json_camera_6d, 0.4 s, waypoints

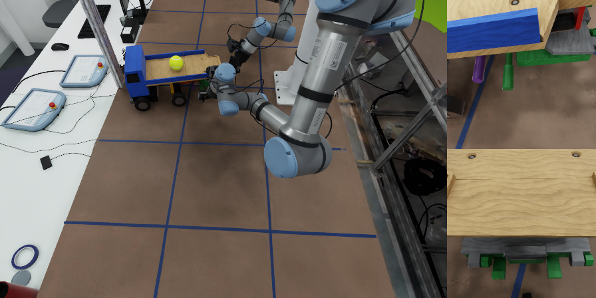R 21 -406 1418, -55 56 62, -18 -81 56, 0. L -64 -242 1298, -24 18 96, 97 -5 25, 75. Camera 998, 0 -57 -82
{"right": {"position": [0.021, -0.406, 1.418], "rotation": [-0.814, -0.196, -0.547, -0.185, -0.806, 0.562], "gripper": 0.000}, "left": {"position": [-0.064, -0.242, 1.298], "rotation": [-0.095, -0.983, 0.159, 0.967, -0.054, 0.248], "gripper": 0.075}}

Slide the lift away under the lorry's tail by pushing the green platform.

{"right": {"position": [0.023, -0.406, 1.419], "rotation": [-0.815, -0.194, -0.547, -0.186, -0.806, 0.562], "gripper": 0.000}, "left": {"position": [-0.065, -0.242, 1.297], "rotation": [-0.096, -0.983, 0.159, 0.967, -0.054, 0.248], "gripper": 0.088}}
